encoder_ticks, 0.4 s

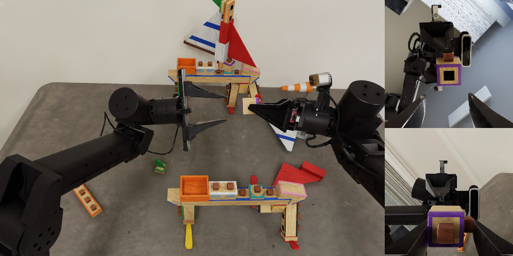R joints 4 86 67 21 -71 39, 377 -114 348, 27 96 -1, 75 -21 -63, 42. L joints -25 116 83 68 68 -162, 372 -46 346, -11 -97 21, 64 9 76, 45. Camera 6 11 716, 65 0 -76, 2 -100 1
2098,3027,2814,2283,1245,2487,42,1764,3363,2995,2826,2826,209,45

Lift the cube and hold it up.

2098,3027,2814,2283,1245,2487,0,1755,3367,3008,2793,2818,228,45
